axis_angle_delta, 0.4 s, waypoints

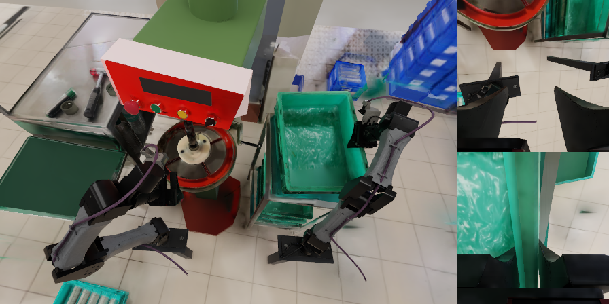R 376 -467 243, 49 12 -87, 6 -99 -11, 19. L 97 221 296, 54 -28 -80, -8 -96 28, 69. Camera -126 21 976, 51 2 -86, 6 -100 1

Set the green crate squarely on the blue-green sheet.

right position: -0.3 1.7 -2.0; rotation: 0.92 0.34 0.20 8.6; gripper: 0.0
left rotation: 0.46 -0.36 -0.81 0.1; gripper: 7.0
